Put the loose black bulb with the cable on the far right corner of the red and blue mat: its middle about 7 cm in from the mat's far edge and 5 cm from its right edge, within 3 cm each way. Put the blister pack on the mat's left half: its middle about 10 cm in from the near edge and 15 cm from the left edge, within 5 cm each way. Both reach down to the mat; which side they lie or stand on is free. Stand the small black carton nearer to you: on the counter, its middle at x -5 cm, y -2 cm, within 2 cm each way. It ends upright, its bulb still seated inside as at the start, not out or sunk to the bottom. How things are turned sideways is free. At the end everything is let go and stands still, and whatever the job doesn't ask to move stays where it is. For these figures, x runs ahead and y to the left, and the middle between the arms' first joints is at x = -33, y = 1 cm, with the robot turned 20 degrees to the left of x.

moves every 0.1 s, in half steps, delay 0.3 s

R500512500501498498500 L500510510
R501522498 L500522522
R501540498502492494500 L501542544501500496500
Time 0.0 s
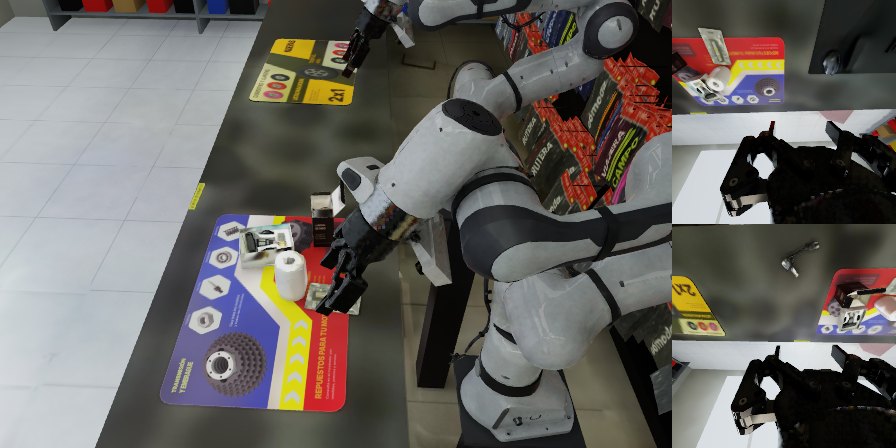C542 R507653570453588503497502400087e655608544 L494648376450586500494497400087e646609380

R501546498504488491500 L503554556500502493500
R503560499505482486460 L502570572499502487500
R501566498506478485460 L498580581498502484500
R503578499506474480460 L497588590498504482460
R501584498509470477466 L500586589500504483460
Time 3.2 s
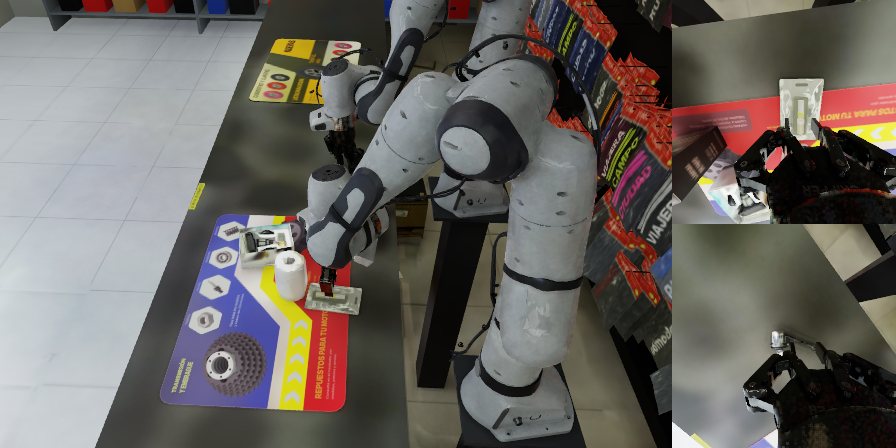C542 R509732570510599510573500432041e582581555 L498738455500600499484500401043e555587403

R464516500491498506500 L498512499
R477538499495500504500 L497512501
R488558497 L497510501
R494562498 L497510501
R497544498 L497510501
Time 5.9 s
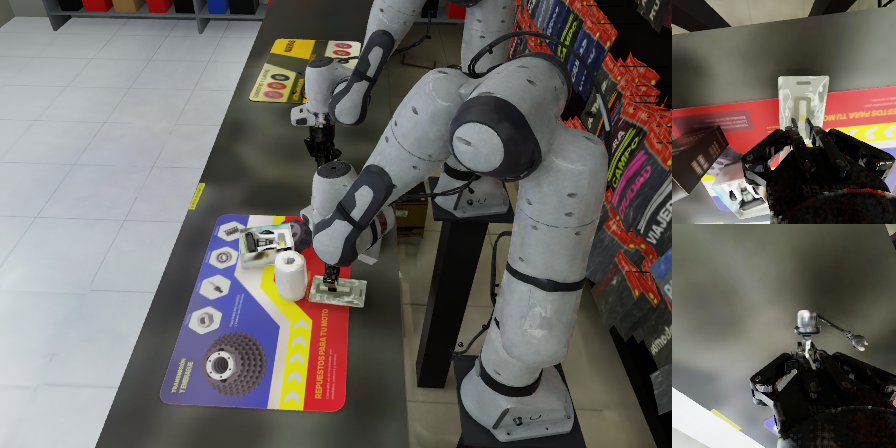C542 R493734570501600500574499433016e570584555 L499735454499600500484499401020e559585402

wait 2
R488500489 L502500487
R475498480 L504498476
R450500459498494499490 L498498460
R435500446498490499490 L493498454
R412500430498478499490 L482498442
R402500424498470499490 L476498435
R395500419498466499490 L467496431
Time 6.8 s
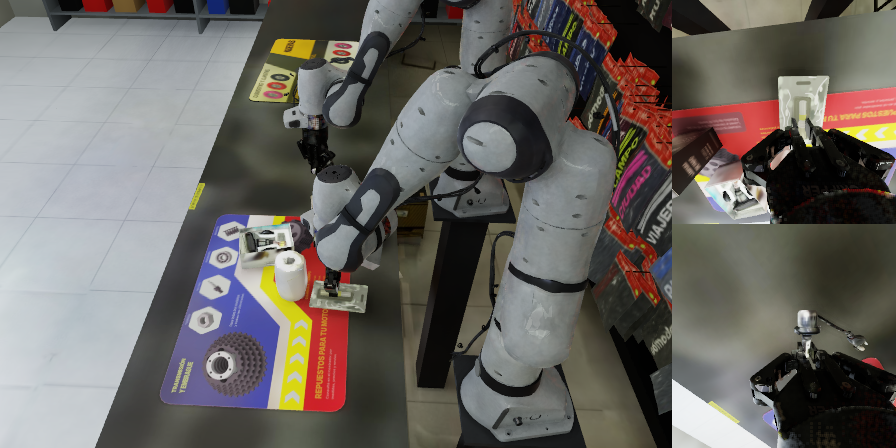C542 R486733564501600500576500435016e566585553 L500735448499600499484499401020e562584400

R397500420498466499490 L465498430
R397498420498466499490 L462498438
R397498420498466499490 L463498444
R396498422500466500490 L462498457
R397500423500466500490 L461500464
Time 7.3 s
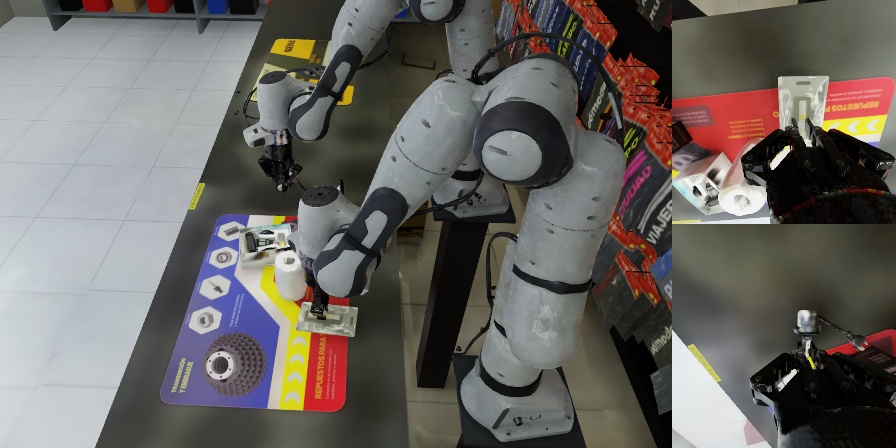C542 R460732544501600500592499461016e551592547 L492734430499600500484499401020e562583396

R406500429498470499490 L467510478
R414504434499474497490 L471518485
R429516447501484498490 L477528491
R441528452500490500490 L480532494
R465540474 L488532497
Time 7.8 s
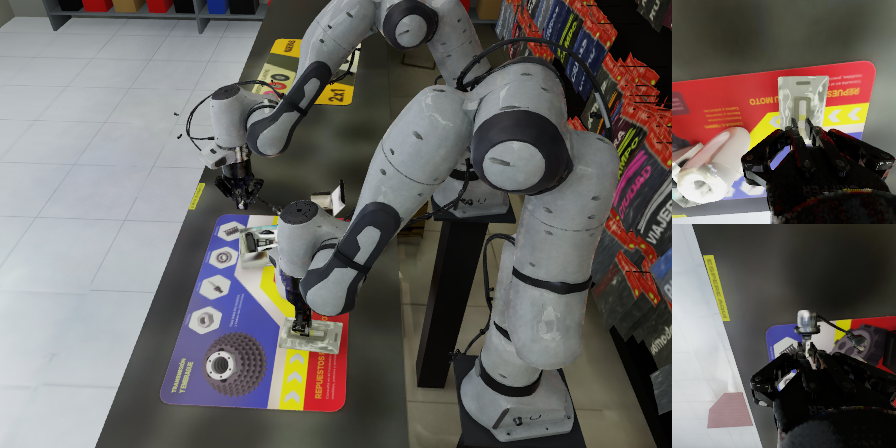C542 R435732524500600500600500491016e536605541 L484734421499600500484500401020e558584394

R481544489 L491530499
R494536498 L494524501
R496526495 L496520499
R499510497 L497510501
L496504499
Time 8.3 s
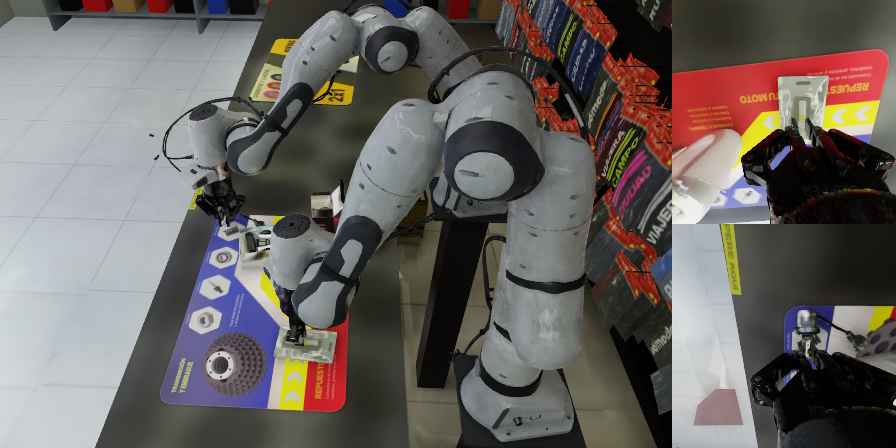C542 R425740516501600500600499497016e527617538 L481741419499600500484500401020e551588395

hold
hold
hold
hold
hold
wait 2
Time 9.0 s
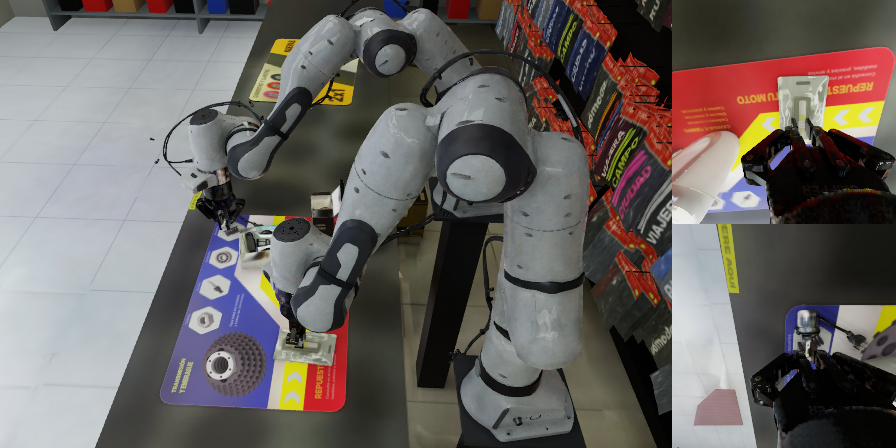C542 R424742516501600500600499497016e526618538 L481743419499600500484500401020e549588395

hold
R500502500500500500526 L500500500501500498524
R500500500500500500526 L500500500499500497524
R500500500500500500526 L502498501499500497524
R500496500500500500517 L502496501500500500516
R500480500500500500508 L503484499500500500506
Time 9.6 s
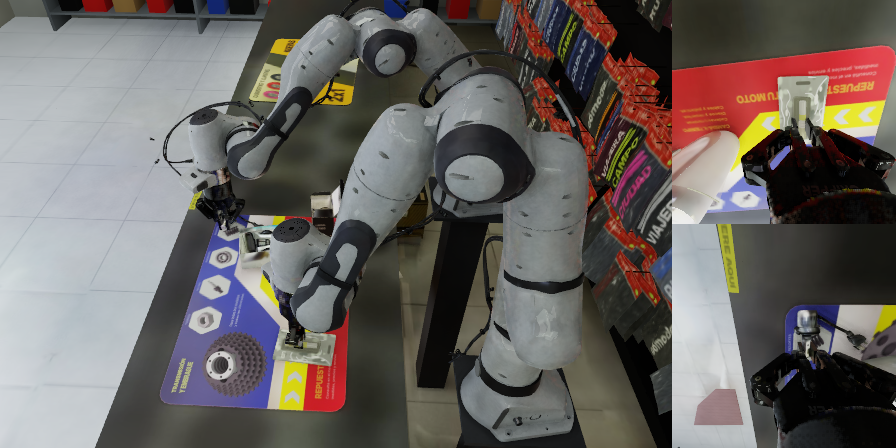C542 R424742516501600500600499497020e526618538 L480743419499600500484500401024e548589395

R500464500 L501470498
R512438493 L503442492
R523424487501500498500 L505426486
R551418467516500498540 L506410466
R571422452530498499540 L505406450
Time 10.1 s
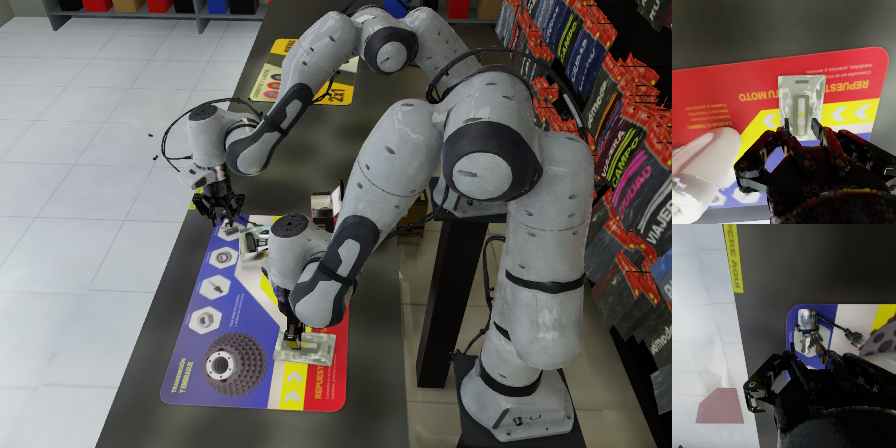C542 R424738516500600499600500497041e528616538 L480739419499600499484499401044e552587394

R596442440540496501540 L503418442
R606458447543496500534 L505430443
R613474465545498502525 L504446455
R616476465545498502516 L504452462
R620480466545496502507 L504464473
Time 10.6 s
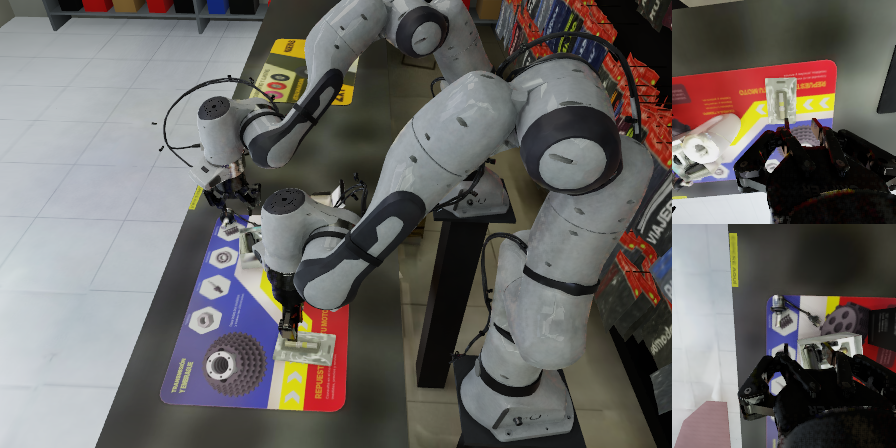C542 R441719504501598521600499500066e541603531 L480717409499600499484499401044e572581390

R619482467543496500500 L503474481
R612486470540498501500 L504488491
R606486473538498501500 L502496497
R589494483526498501500 L502500501
R577504490514500500500
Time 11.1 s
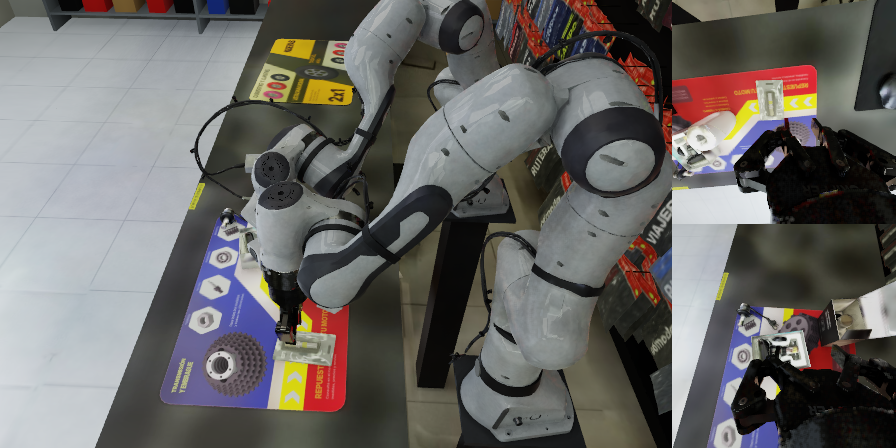C542 R472715494498582558600499504087e554598520 L480708401499600499484499401044e581580388

R551516510
R538520523
R518522524
R505520521
R498508511
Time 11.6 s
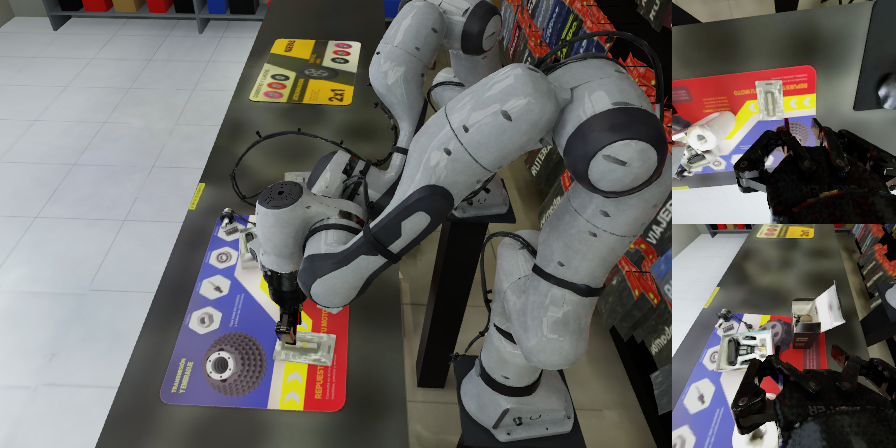C542 R492716491497571571600499505087e559597515 L480708400500600499484499401044e581580388

R499502504
hold
hold
hold
hold
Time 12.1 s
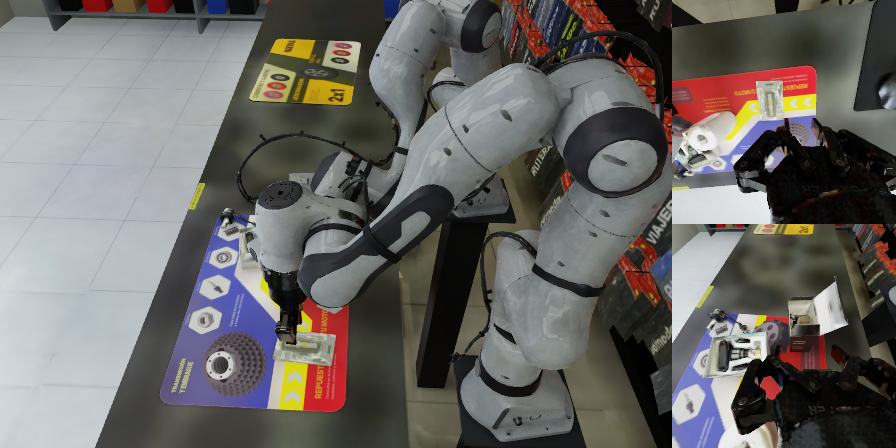C542 R493719495497571570600499505087e560596516 L480708401500600499484499401044e581580388

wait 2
R500506510
R500516517
R499530530500498500500
R497538537
R496540538502498501500
R495536533
